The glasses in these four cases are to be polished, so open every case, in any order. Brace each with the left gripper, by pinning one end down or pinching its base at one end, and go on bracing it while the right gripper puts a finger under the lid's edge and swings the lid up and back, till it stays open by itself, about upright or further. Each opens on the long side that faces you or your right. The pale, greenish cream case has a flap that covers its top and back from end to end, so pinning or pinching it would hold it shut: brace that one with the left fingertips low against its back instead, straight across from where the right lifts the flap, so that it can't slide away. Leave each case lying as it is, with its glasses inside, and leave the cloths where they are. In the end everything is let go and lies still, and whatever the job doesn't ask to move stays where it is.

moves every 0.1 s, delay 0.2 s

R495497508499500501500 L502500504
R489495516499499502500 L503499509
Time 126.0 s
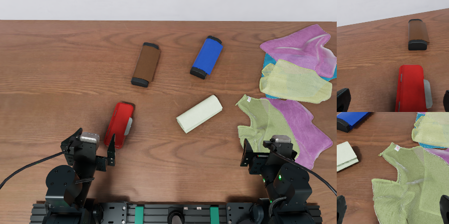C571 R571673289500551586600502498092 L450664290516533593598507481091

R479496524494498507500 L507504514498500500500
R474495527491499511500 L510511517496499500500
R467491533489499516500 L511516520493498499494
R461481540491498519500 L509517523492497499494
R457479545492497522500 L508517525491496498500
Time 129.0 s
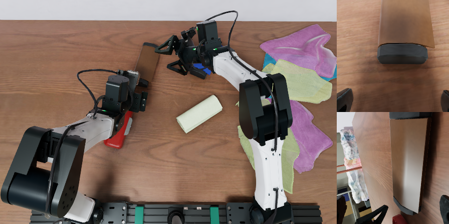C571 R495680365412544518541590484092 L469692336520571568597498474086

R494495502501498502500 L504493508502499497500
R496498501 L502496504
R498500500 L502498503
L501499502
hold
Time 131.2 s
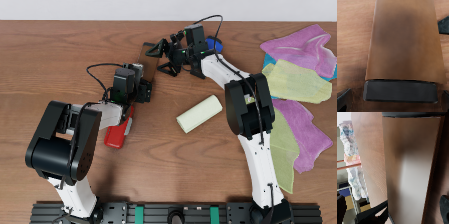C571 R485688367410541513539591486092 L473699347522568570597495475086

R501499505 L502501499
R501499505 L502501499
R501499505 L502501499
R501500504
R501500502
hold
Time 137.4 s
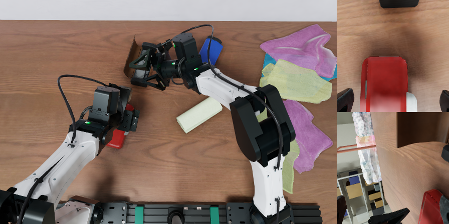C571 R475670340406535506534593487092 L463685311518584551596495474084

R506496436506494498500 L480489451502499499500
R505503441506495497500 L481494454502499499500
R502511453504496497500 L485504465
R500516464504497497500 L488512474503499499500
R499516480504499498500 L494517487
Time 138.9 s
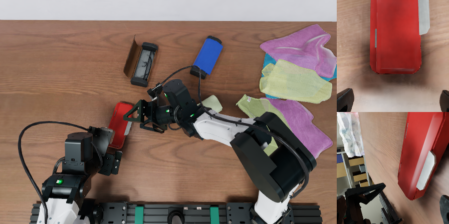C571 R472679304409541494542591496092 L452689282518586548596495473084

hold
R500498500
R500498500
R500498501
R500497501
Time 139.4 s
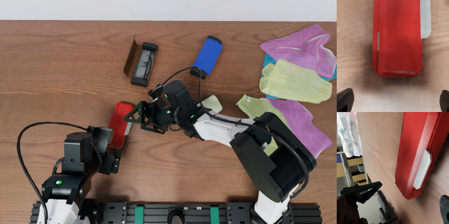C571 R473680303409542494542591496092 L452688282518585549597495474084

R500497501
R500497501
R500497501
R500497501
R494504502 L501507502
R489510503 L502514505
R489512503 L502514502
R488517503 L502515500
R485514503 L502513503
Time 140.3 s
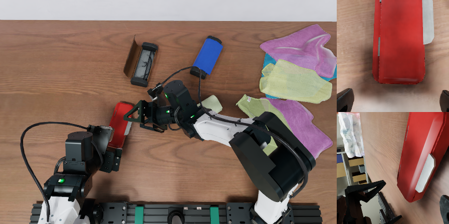C571 R472680304409541495541591498092 L452690284518584551597495475084

R484510504 L502514502
R485509504 L502513500
R488507504 L502508500
R488506504 L502507500
R488505504 L503507501
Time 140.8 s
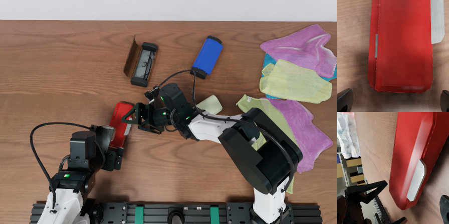C571 R470684304409542495542591498092 L452696285518585550597494476084

R487506504 L503509500
R487507504 L502509500
R489506503 L501507499
R491504503 L502504499
R492502503 L501502499
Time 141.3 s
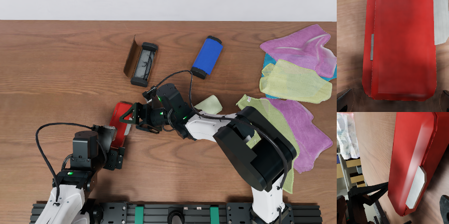C571 R468686305409542495542591498092 L452699286518585550597494476084

R492502503
R492503502
R492503502
R495503501
R497501501
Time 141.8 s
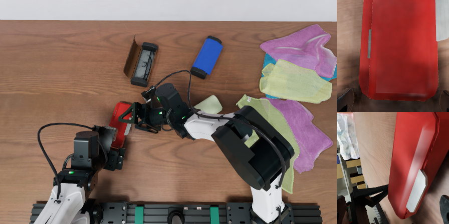C571 R467686306409542495542591497092 L453700286518585549597493476084

hold
hold
hold
hold
hold
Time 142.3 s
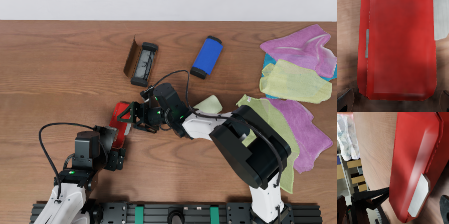C571 R466687306409541495542591496092 L453700286518586549597494475084

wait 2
R499500501501501500500 L501498501501500500473
R498499502502501500500 L501498503501500500473
R497498503503502500500 L501498503501499500486
R496498504504503501500 L500498502
R495495504505502502500 L500498502
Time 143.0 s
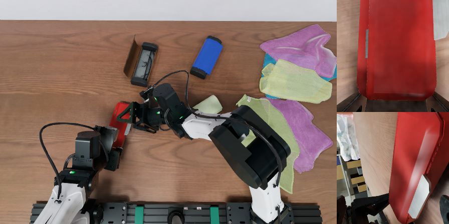C571 R465687306409542496542591497092 L453700286518586549597495475059

R496496502504501501500 L500498502
R498494498501498503500 L500498502
R499490495500495505500 L500498502
R499487493500493507500 L499498502
R499484492500491509500 L500498502
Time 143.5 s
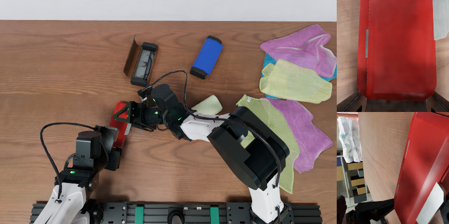C571 R463685307408539499539592501092 L453700286517585549597494475059

R496480492503491510500 L500498502
R495478492504492510500 L501498501
R487478499497497508500 L502498501
R481480506488502505500 L502498501
R483485507488503503500 L502498501
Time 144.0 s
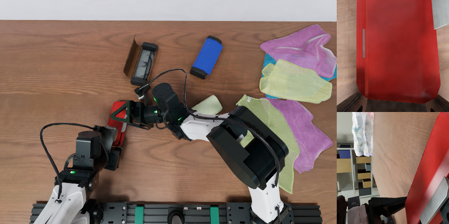C571 R461679306405530495529595508092 L452700286516586549597495477058

R482489505491502502500 L502498501
R483495504494501501500 L501498501
R482497504496501501500 L501499501
R487498503497501500500
R489500503497501499500
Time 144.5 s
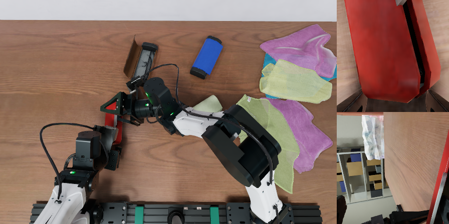C571 R453673310403524495524597499092 L452699286516585550597495477058

R491501504
R491503504
R492503503
R492505503
R493506504
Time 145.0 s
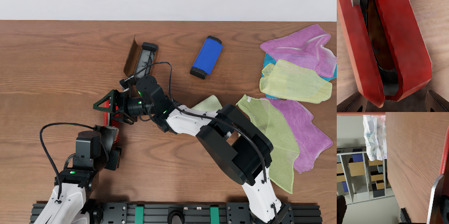C571 R448672311403523494524597498092 L453699286517585550597495476058

R495507503
R498507502
R501508502
R501508502498502498500
R501508502
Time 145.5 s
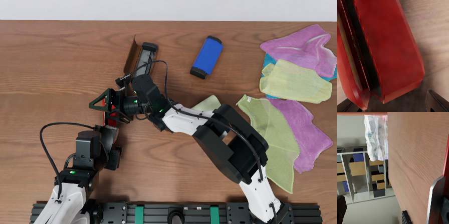C571 R445672311403523494523597498092 L453699286517585550597495476058

R501508502
R502508501
R502508501
R502507501
R502507501
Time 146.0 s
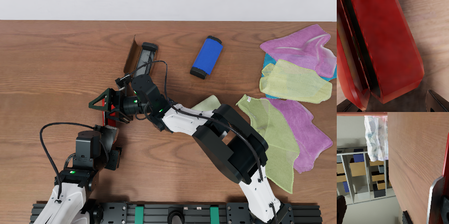C571 R445672311403523494523597497092 L453699286517585549597495476058

R502507501
R502507501
R502507501
R502507501
R502506501
R502506501
R502506501
R501505500
R501506500
R501505500
R502506501
R502506501
R501505500
R501506500
R501505500
R504505501
R506504501
R510501501
R515497500501500500500
R520495500
R522495500
R519493499
R515494498502498501500
R513495497502497501500
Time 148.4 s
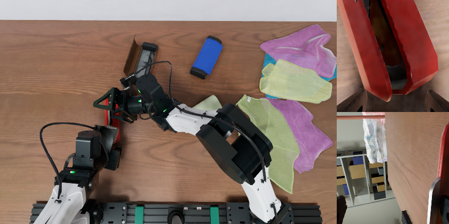C571 R449673312403524496524597496092 L453699286517585550597495476058

R511495496502497501500
R508492494503496502500
R506486495504495504500
R504484495504495505500
R503482495504495505500
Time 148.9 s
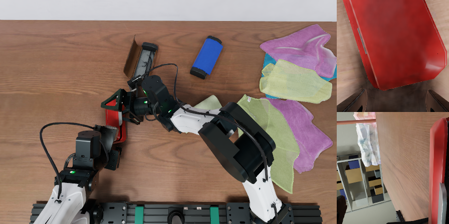C571 R453678313404529498529595492091 L453699286517585550597495476058

R501480495504494505500
R500479495505494506500
R500478496505494506500
R500478496505494506500
R500479496504495506500
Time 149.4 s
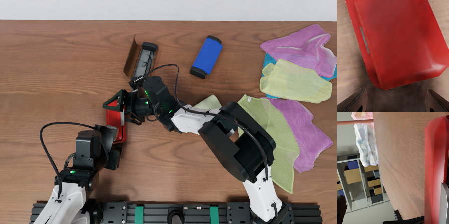C571 R454679313404529498529595492091 L453699286517585550597495476058

R500481496503496505500
R500484496502497503500
R500486498502498502500
R499486499502499502500
R499487500
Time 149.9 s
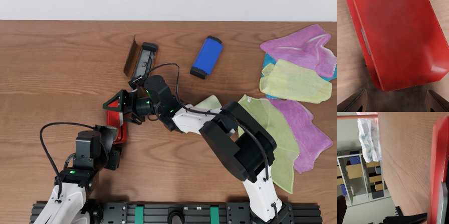C571 R455677312404526495527596494091 L453699286517585550597495476058

R500491501
R500495501
hold
hold
hold
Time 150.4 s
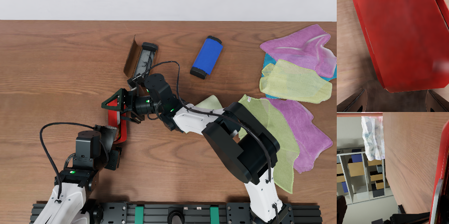C571 R454674312403525494525597496091 L453699286517585550597495476058

hold
R503502501 L502499498501497500533
R506504501 L504498497501493500533
R509508501 L509498497503487499517
R510510501501501499500 L511500495503481499500
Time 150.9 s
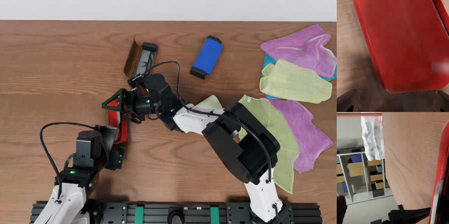C571 R455674312403525494525597496091 L454699286517585550597495475082

R510512501502502498500 L509503495503476499500
R509515500502502497500 L504504498505472499500
R508517501502503496500 L499506502506472499500
R506517501503503496500 L494507504505474500500
R504514502503503497500 L491505503504479501500
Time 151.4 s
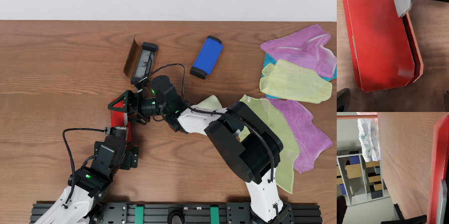C571 R459678312404527496527596495091 L463697287511581558599495488090

R503512503502503497500 L490502505504485501500
R502510503502503497500 L492499509505490500500
R502510503502502497500 L494499509504494500500
R502510502502502497500 L494501505502496501500
R501509501501502498500 L493501505501496502500
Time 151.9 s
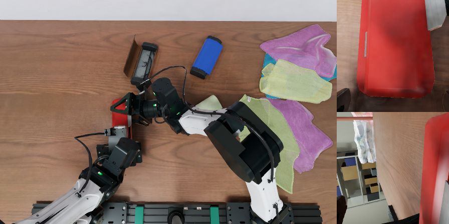C571 R460680312405530498530595497091 L463699289501578563600495505090

R501508501 L492501507500497502500
R501508501 L493500506500497502500
R501507501 L495498505
R500507501 L497498503
R500506501 L497499502
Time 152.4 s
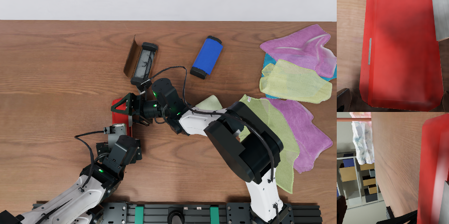C571 R461681312405531499531595498091 L462700291499578563600495507090

R500505500 L497499502
R500505500 L497499502
R500505499 L497499502
R499504499 L498499501
R499504499
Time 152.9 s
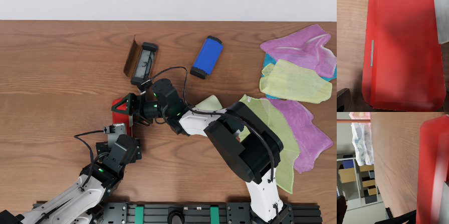C571 R461681312405531500531595498091 L461700291499578563600495508090

R500504499
R500504500
R500504500
R500504499
R500504499
R500504500
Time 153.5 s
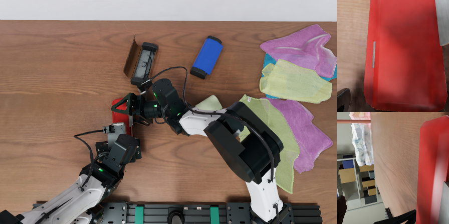C571 R461681313405531500531595498091 L461699291498578563600496508090

R500504500
R500504500
R500503500
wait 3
L503500500500499500483
L506500500500499500483
L505501499500499500474
